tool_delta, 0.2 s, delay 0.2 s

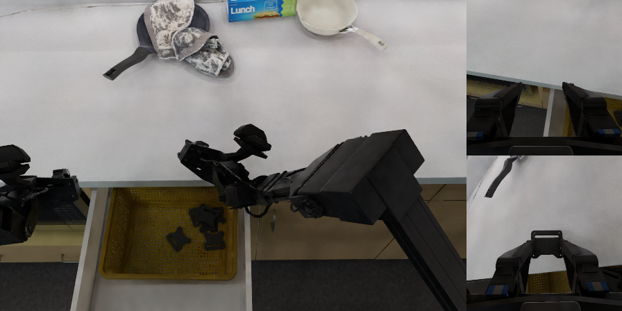R -93 779 462, -40 53 75, 74 67 -7, 39. L -378 732 379, -13 62 78, 98 0 17, 59. Camera 845, -2 87 50, 100 2 0

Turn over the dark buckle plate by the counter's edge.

R503506501499500609489 L500500500500500500501
